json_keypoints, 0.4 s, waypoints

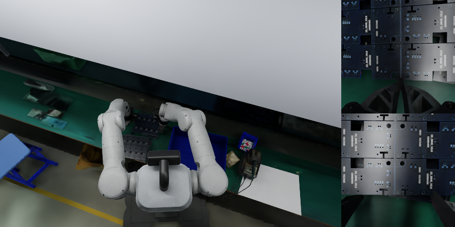R 480 25 29, 4 19 -98, 97 -24 0, 82. L 529 227 33, 10 -22 -97, -96 23 -15, 5. Camera -125 -15 1321, 48 -2 -88, -3 -100 1
{"right": {"points": [474.8, 2.7, 147.2, 430.3, 37.5, 29.6, 529.6, 13.1, 29.3]}, "left": {"points": [517.5, 253.3, 149.2, 517.2, 230.0, 30.9, 541.1, 224.2, 34.5]}}

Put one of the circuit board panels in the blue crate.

{"right": {"points": [473.2, 7.3, 146.9, 428.6, 41.6, 29.2, 527.9, 17.3, 28.9]}, "left": {"points": [514.8, 247.2, 148.2, 514.1, 224.5, 29.8, 536.6, 218.9, 33.0]}}
